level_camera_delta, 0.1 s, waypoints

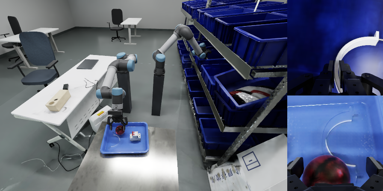R -189 781 581, -2 85 -52, -100 1 4, 85. L 941 798 1805, 51 86 3, 5 0 -100, 7. Camera 845, 0 62 78, 100 0 0

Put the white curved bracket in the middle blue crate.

R501499500500500500501 L505518498500500505493
